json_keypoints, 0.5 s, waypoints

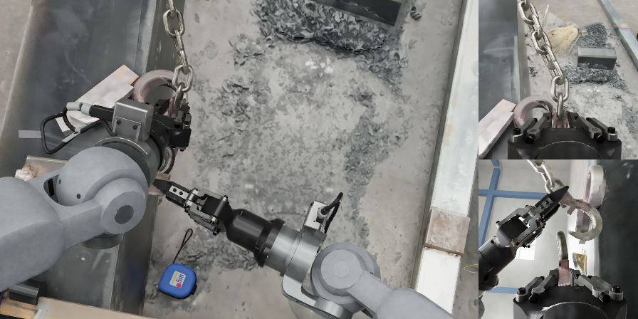R 465 97 63, 60 80 2, 7 -2 -100, 16. L 581 50 72, 66 -31 -69, -43 -90 0, 23. Camera 126 34 973, 36 -6 -93, -17 -99 0
{"right": {"points": [393.7, 1.1, 60.0, 464.1, 97.7, 81.0, 466.7, 96.8, 44.7]}, "left": {"points": [501.4, 86.5, 154.5, 571.4, 30.3, 71.9, 589.6, 69.2, 72.1]}}

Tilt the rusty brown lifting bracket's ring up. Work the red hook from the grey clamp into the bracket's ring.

{"right": {"points": [394.0, 1.0, 60.1, 464.5, 97.7, 72.9, 466.0, 97.3, 53.0]}, "left": {"points": [483.6, 92.4, 148.8, 556.2, 45.5, 65.0, 565.1, 63.5, 65.0]}}
